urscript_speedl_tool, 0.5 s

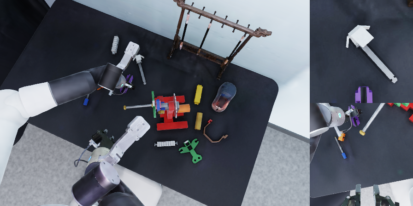R -148 721 69, -9 88 47, 64 42 -65, 21. L -129 984 329, 10 97 24, 90 2 -43, 28. Camera 1029, 0 97 24, 100 0 0

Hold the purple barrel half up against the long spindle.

speedl(in_tool([0.000, 0.000, 0.000, 0.00, 0.00, 0.00]), a=5) # right
rq_move(178) # right
speedl(in_tool([-0.071, 0.001, -0.029, -0.19, 0.01, 0.66]), a=5) # left
rq_move(255) # left
